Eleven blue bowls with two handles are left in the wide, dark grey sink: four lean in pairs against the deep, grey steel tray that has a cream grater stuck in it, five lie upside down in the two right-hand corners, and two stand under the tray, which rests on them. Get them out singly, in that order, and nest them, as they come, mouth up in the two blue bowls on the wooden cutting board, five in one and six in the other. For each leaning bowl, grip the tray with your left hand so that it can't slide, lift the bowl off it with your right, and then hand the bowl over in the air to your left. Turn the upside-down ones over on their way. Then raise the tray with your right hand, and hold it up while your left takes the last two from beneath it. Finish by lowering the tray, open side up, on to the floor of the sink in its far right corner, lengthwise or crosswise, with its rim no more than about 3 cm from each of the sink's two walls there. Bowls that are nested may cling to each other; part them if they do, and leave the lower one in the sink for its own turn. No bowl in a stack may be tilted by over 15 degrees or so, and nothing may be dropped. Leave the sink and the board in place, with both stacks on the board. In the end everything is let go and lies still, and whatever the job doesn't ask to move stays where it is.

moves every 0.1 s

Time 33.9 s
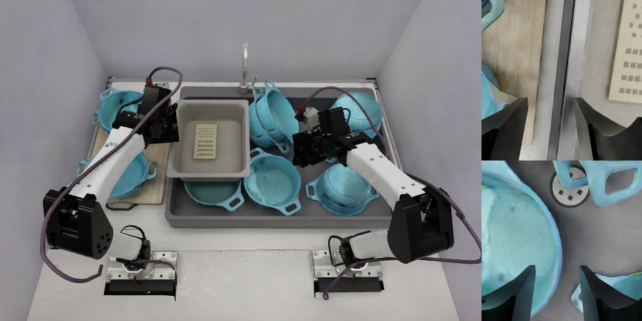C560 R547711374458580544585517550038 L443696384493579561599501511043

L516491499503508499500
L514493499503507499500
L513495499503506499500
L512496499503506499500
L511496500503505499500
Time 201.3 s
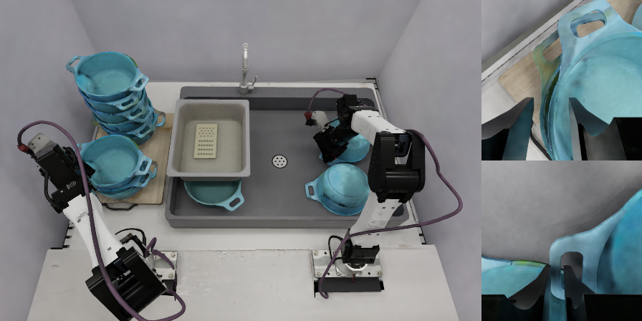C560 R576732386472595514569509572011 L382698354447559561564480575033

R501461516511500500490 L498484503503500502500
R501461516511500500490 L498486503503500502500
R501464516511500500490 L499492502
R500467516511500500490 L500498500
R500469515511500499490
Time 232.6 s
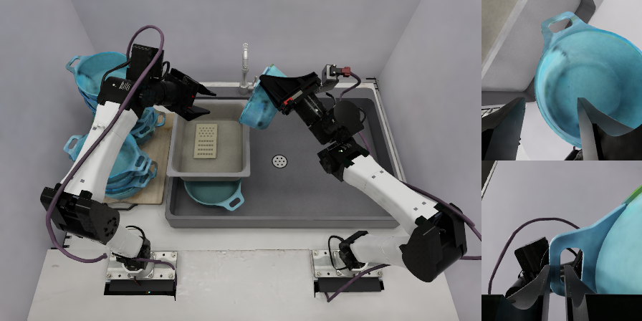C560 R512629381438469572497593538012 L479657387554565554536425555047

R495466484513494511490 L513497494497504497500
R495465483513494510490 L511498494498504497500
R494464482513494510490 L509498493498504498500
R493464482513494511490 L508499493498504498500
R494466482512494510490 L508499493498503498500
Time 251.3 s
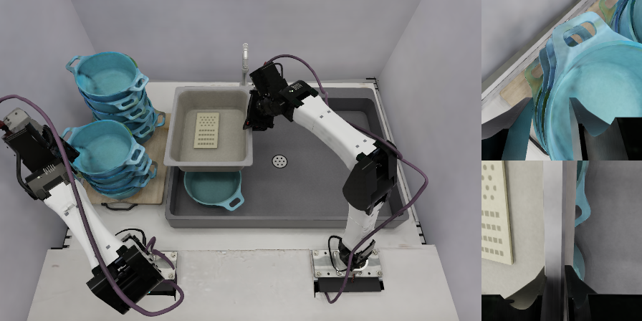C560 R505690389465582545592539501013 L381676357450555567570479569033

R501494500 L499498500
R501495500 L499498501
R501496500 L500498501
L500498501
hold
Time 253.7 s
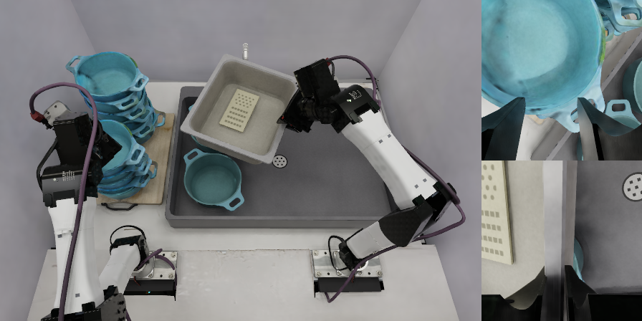C560 R529667378478577560582548469013 L414667355464561571572470563047

R541511491493524496490 L520519484491491497500
R545512491493526496490 L520522484492491498500
R548512493493528496490 L521524484492490500500
R539515496494523496490 L514522486492491501500
R542517497494525495490 L516529487491492502500
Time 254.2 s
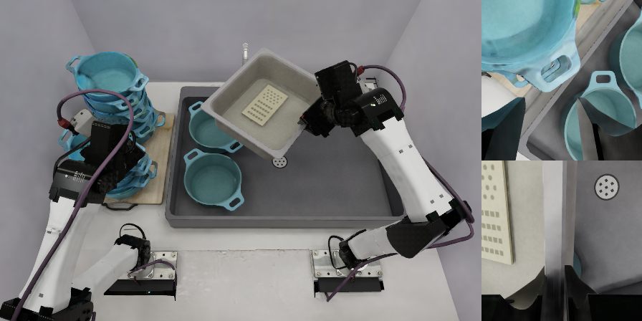C560 R543663374491579561570548448013 L427670352469565570571467562047

R544518498494526495490 L513534487491490504500
R538519500494523495490 L511532488492492505500
R541522501494524495490 L514539488491493506500
R542523503494525494490 L511542489492492507500
R538524503494523494490 L510540489492493508500
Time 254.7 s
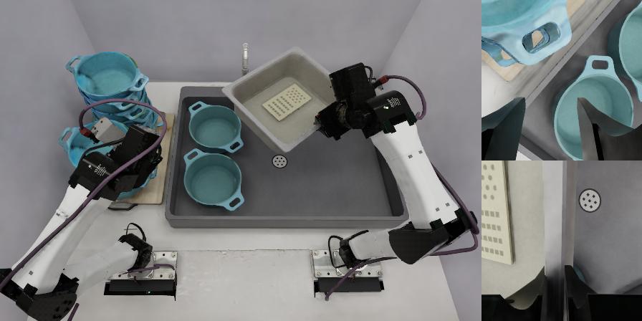C560 R552664374502580560558548434013 L436677352469567567569467565047

R540525504495524494490 L513543489493495509500
R541526506495524494490 L511543490495494510500
R540527506495524494490 L510545490496494511500
R541527508496524493490 L512546491497496512500
R540529509496524493490 L510545494499496512500
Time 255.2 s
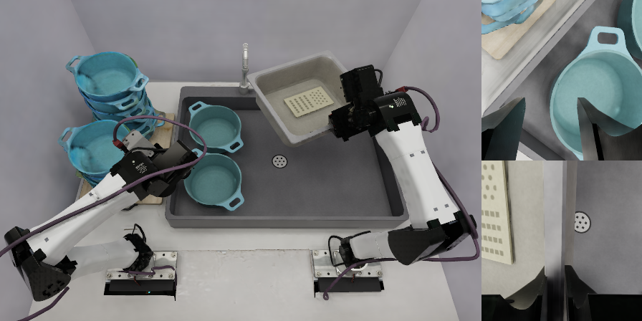C560 R564668375516582555539546420013 L449692350468571563570473566047

R541531510496524493490 L511546495500497512500
R533525509497520493490 L504533497502497509500
R534526513498520493490 L504532499503498509500
R533527515499520493490 L503531500503498509500
R535530516498520493490 L504534499503499511500
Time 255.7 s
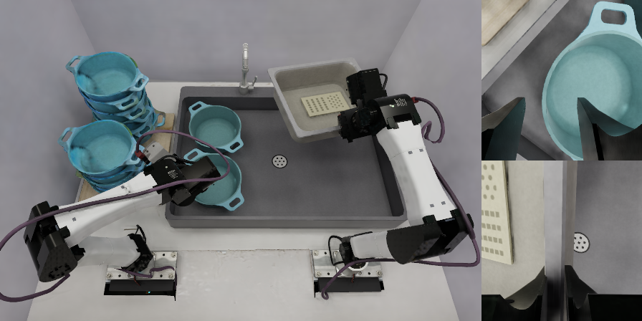C560 R572673377525583550523545414013 L457703350467570563571474566047

R533530514497519492490 L501533498502500511500
R532529513497517491490 L496527498502499510500
R528529514497516491490 L492522498503499509500
R527530513496514492490 L490519498502500510500
R526529512496513491490 L488518497502500511500
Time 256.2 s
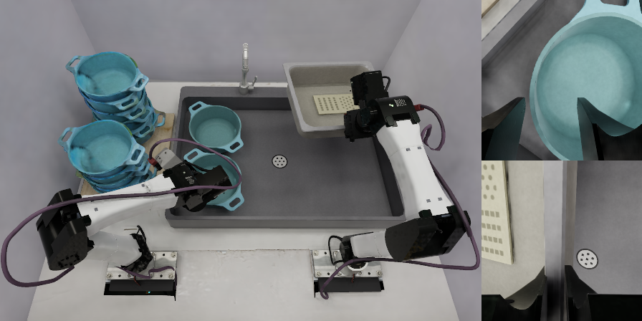C560 R577677380530583547511546412013 L462710350467569564571473565047

R525528510496512491490 L487517497501500512500
R523526509496511491490 L486516496501500512500
R523526508495511491490 L484515496500500512500
R524526508495511491490 L481514495500500512500
R524526508495511491490 L480512495500500512500
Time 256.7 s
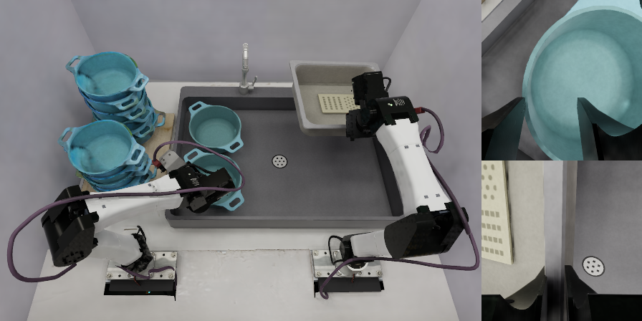C560 R579679382532583546506547412013 L464713351467569565571472565047

R522525506494510490490 L479511495500500512500
R520523504494509490490 L479510495500500512500
R518522504494507490490 L479510495500500513500
R518520503495507490490 L482508495500500511500
R518520502495507490490 L487504496500500508500
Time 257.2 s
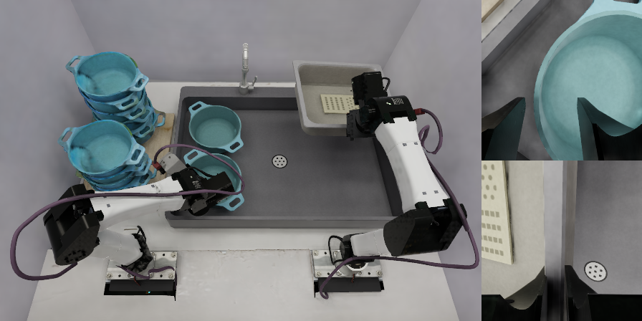C560 R581681383534583544503546411013 L461715350463566565573477565047

R517519502495506491490 L491501497500500505500
R515513500496505492490 L494500498500500503500
R512504499498503494490 L497500499
R509496499501502495490
R507495499501502497490
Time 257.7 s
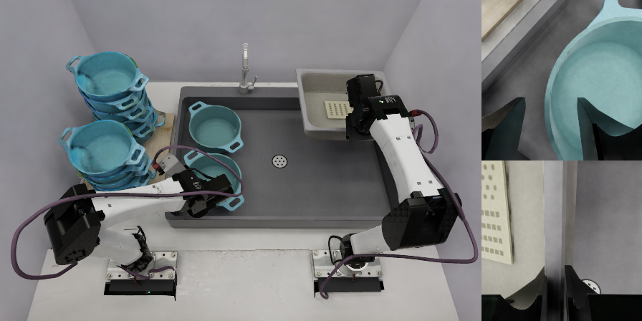C560 R584686383541582539503541409013 L459715350460564566573479565047

R504496499
R502497498
R500497498
R499497498
R499497498
R499497498
R499497498 L501503500
R499497498 L501507501499501500500
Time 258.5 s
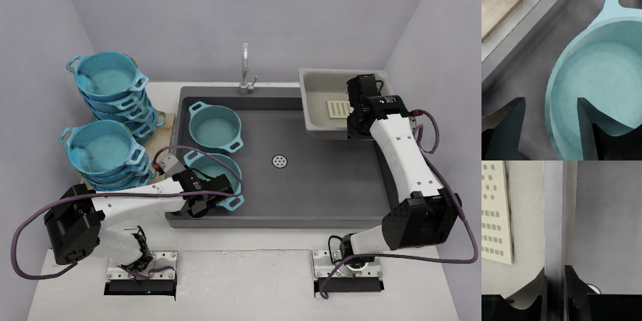C560 R585686383543582538502542409013 L459716349460564565573480565047

R499497498 L501515503
R499497499 L503521506498501499500
R499497500 L505526508
R499496501 L506529510
R499496501 L506525510
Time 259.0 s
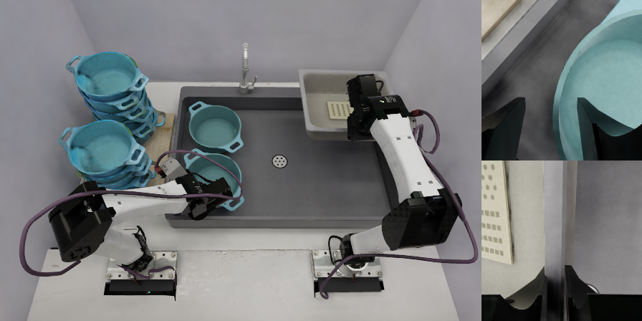C560 R585685383543582538502541409013 L458723350459564565575483564047

R499497501 L507520509
L508512508499500497500
L508507507499500497500
L506505505
L505503504
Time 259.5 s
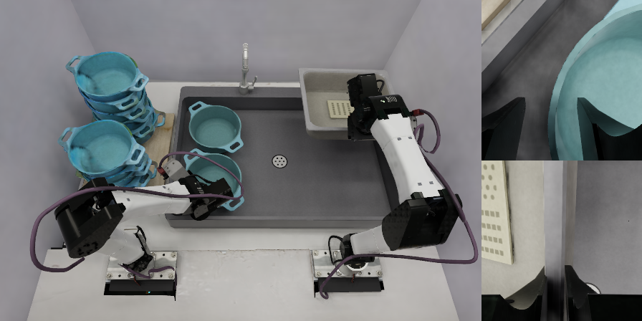C560 R585685383543582538502541409013 L459727351460564565575482564047

L504503503
L503503503
L503503502498500498460
L503502501499500498460
L503501500499501499464
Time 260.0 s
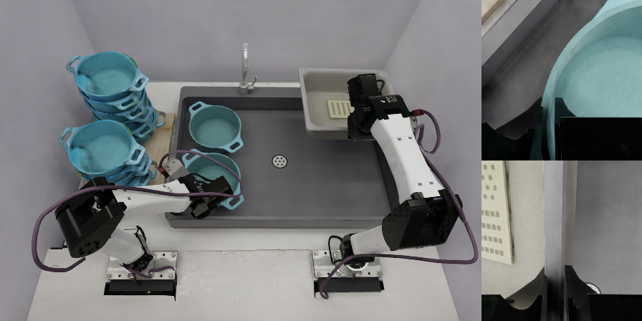C560 R585685383543582538502542409013 L459727352460565565574482564010

L502500499499500499491
L501500499499500500491
L501500499499500500491
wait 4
L502498499
L502497499
L501487499
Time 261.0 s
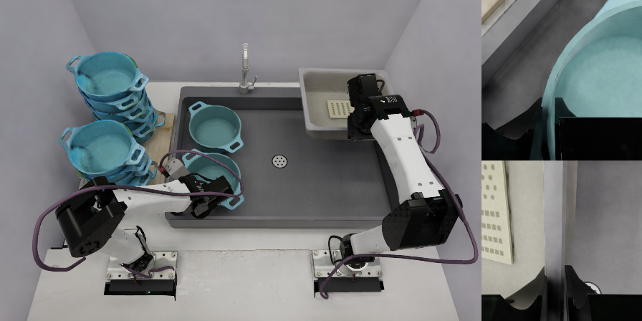C560 R585685383542582538502542409013 L459727352460565565575482564010

L501478499
L501460500
L499443502
L496425506507499497491
L491416507509497496491
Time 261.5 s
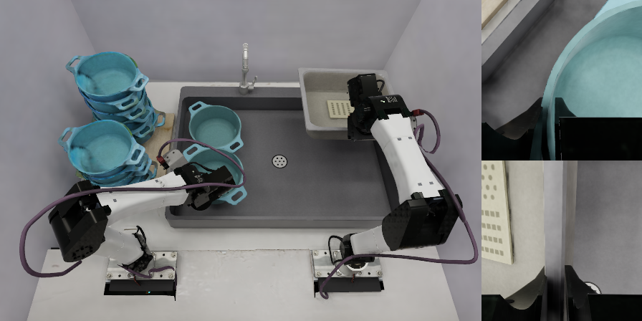C560 R585685383542582538502542409013 L462714352463569562574482564010

L481415509511495495491
L472417510513493496491
L464420512514492496491
L460420514516492496491
L456419515517493497491
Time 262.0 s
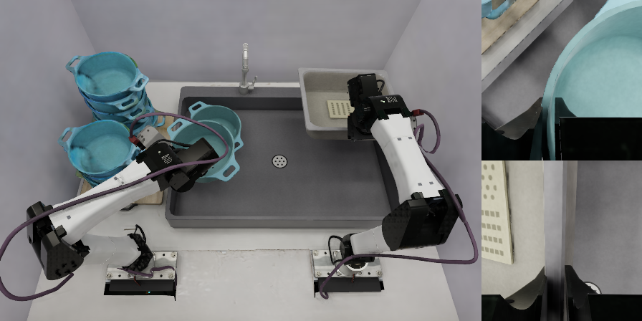C560 R585685383542582538502542409013 L455687355465567565567469568010

L453419515517493499491
L464440511514495501491
L462442510512495503491
L458442509511495504491
L447435509510494505491
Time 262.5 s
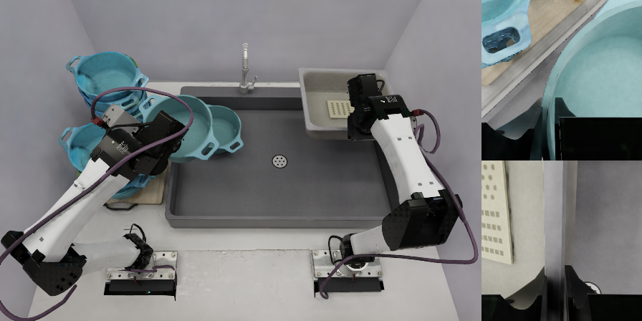C560 R585685383542582539502542409013 L441668359460562568562464570010

L443429508511494504491
L442437503508496505491
L443445500504497506491
L448458498501498506491
L454466497500500505491
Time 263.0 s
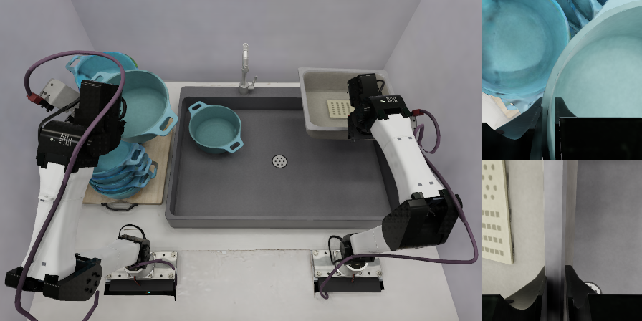C560 R585685383542582539502542409013 L417650358449559563555466577010

L469477500500502504491
L470484500500502504491
L468486500500502504491
L472485501502501503491
L469488501503499504491
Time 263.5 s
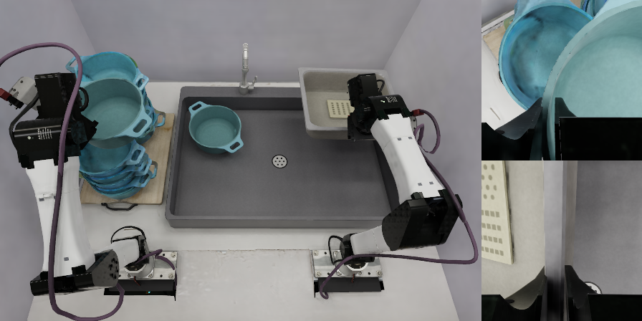C560 R585685383542582539502542409013 L403651354446566552552477582010

L470493503503500504491
L473494504505500504491
L470502504504498505491
L474507507504500505491
L474508506505499505491
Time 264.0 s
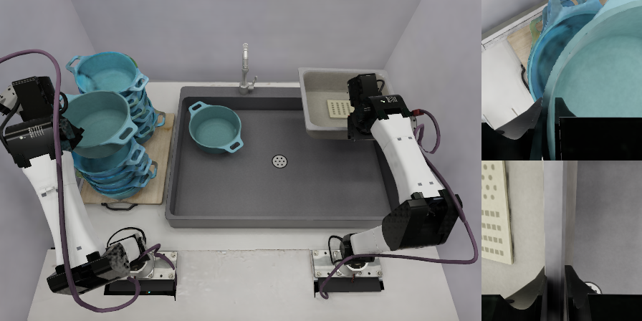C560 R585685383542582539502542409013 L394658351446572544549485586010

L480498507508500506491
L485494509510500507491
L488492511511501507491
L488494510511500507491
L487495509510499507491
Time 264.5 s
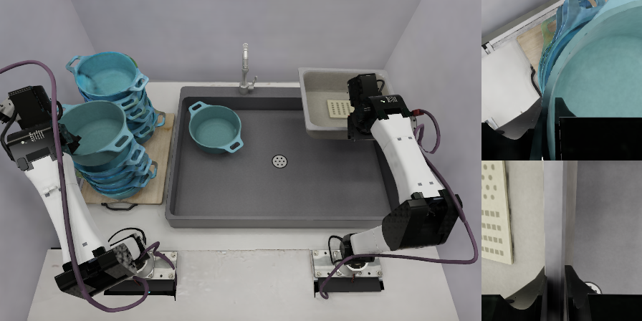C560 R585685383542582539502542409013 L390664349446574541549487586010

L487493510510499507491
L489488510511499507491
L490488510511499507491
L491488510512499506491
L492491510511499506491
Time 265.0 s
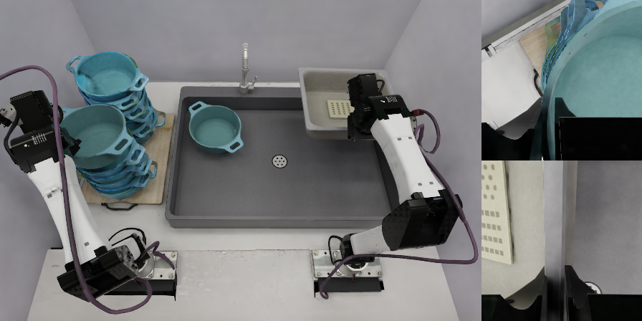C560 R585685383542582539502542409013 L389667349446573541549488586010

L492491510511498506491
L492488510511498506491
L492485510511499506491
L493483510511499507491
L493483510511499507491
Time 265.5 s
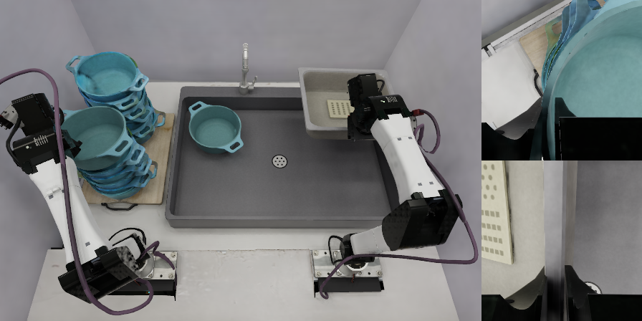C560 R585685383542582539502542409013 L389669349446574541549488587010

L493483509511499506491
L494483510511499506491
L494484509510499506491
L494487509508499505491
L495491508506499503491
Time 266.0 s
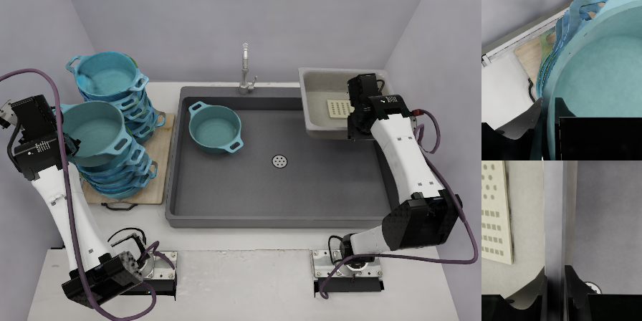C560 R585685383542582539502542409013 L388665351443568546549484586010

L495495507503499502491
L497498504
L498500502
hold
L499502500
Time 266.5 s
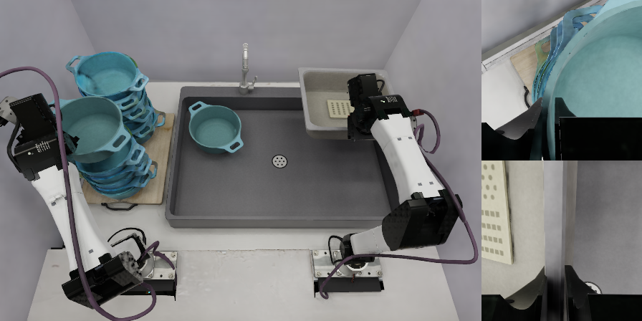C560 R585685383542582539502542409013 L387664352441566548549482585010

L499502500
hold
hold
hold
hold
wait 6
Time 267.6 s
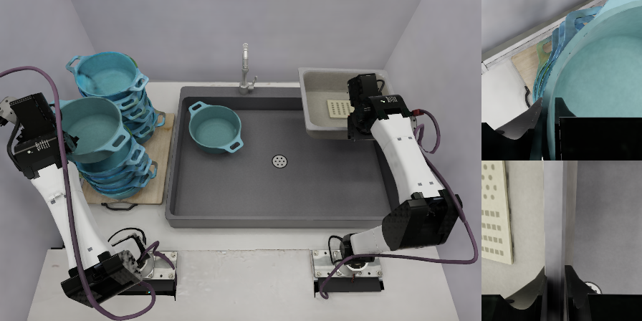C560 R585685383542582539502542409013 L387665352441566547549483586010

L502503499
L502506500501500500491
L502513500
L502519500502500502491
L502518501503500503491
L501515503504500503491
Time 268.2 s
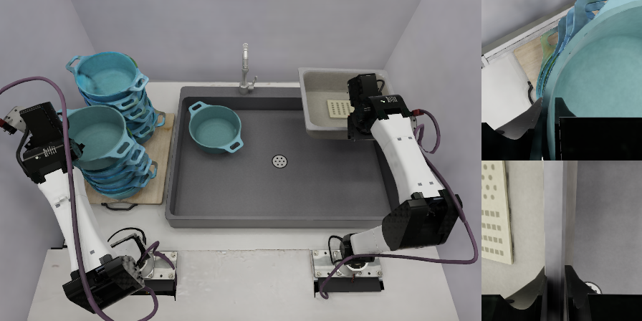C560 R585685383542582539502542409013 L388672351442568545548484586010

L500508505505500503491
L498505506505500503491
L498504506504500503491
L498505504503500502491
L499505503
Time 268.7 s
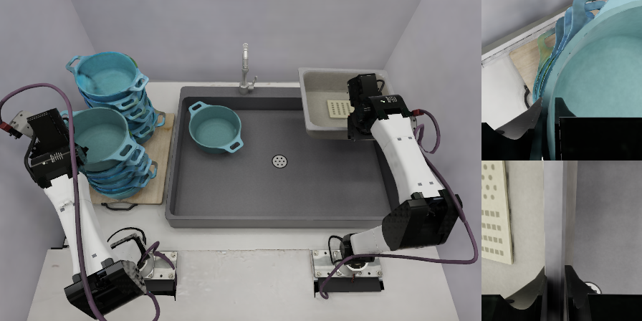C560 R585685383542582539502542409013 L388676352441566546548483586010

L499503502
hold
hold
hold
hold
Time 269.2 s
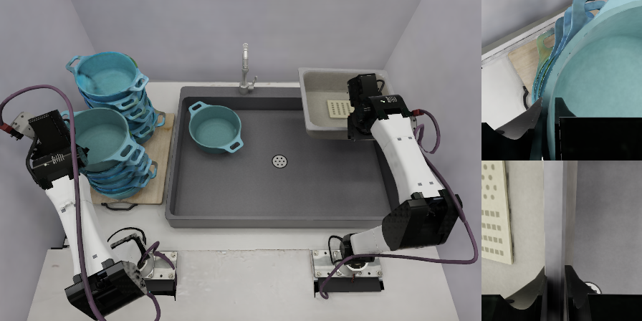C560 R585685383542582539502542409013 L388676352441565547548482586010

L499500501501500502524
L499500501500500501524
L499500501500500501522
L501505497
L502507496496501499500
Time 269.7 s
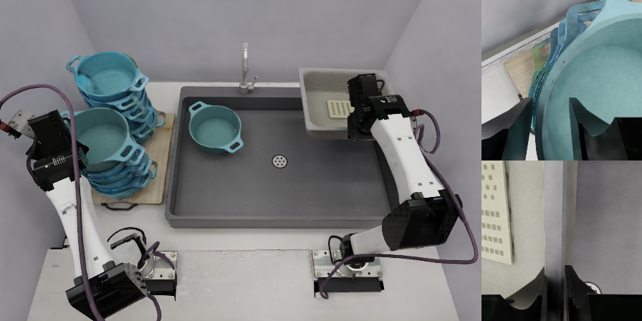C560 R585685383542582539502542409013 L387674353439562549548480585033

L502507496496501499500
L502507496496501499500
L502507496496501499500
L502506496497501499500
L502502496497501499500
L501497496
L500483496498501500514
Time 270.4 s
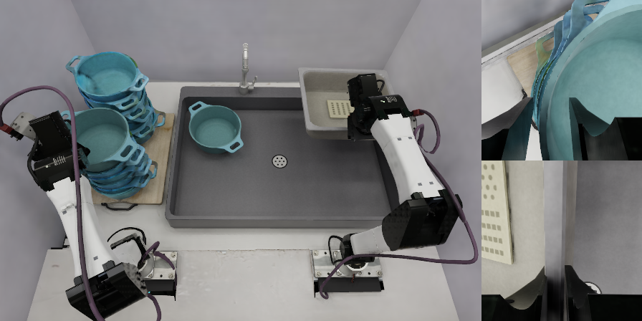C560 R585685383542582539502542409013 L387676352440564547548482586035

L498470496499501500514
L502452501501501501511
L507443504502502501500
L520447513501503500500
L531455520500504499500
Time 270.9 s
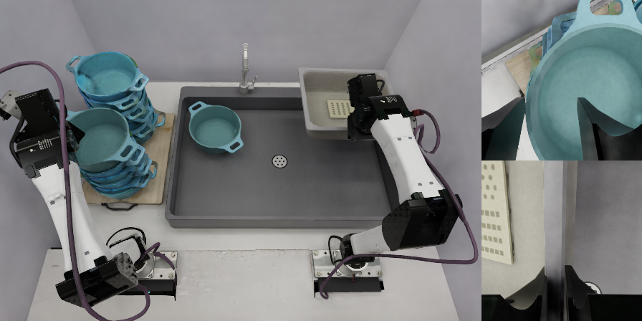C560 R585685383542582539502542409013 L390660356441563551552482583047

L537470524499503498500
L535481522500500498500
L531486518500497499500
L519488510502495500500
L519489512503495500500
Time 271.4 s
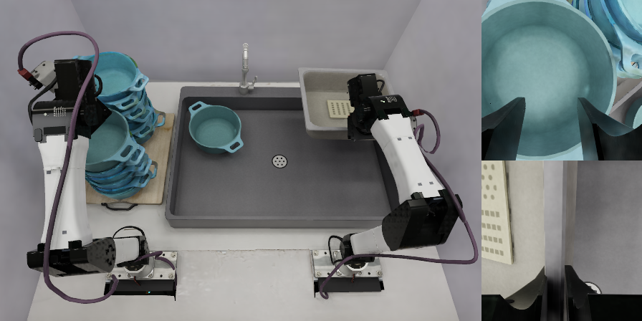C560 R585685383542582539502542409013 L405654367447565554560484579047

L520492514504496501500
L527492521505498501500
L522493518505498500500
L520496518505497500500
L521498518506497500500
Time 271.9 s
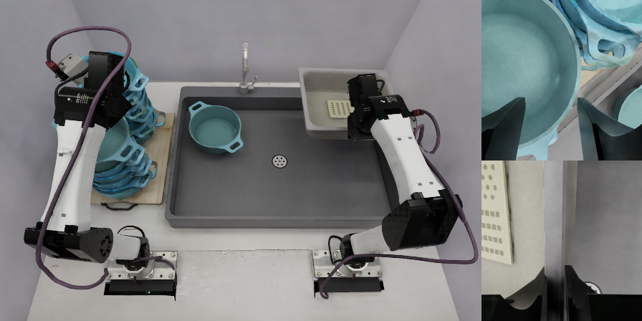C560 R585685383542582539502542409013 L416656374447564556562484577047

L527500522507498501500
L522499519506498500500
L520503521507497500500
L520507522508497500500
L526512526508499500500
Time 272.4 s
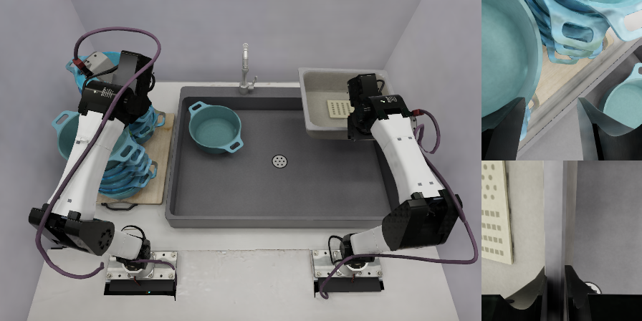C560 R585685383542582539502542409013 L426660380449562559565483574047

L522512522507499500500
L521515523506499500500
L520517523507498500500
L525521524507499500500
L520517521506499500500
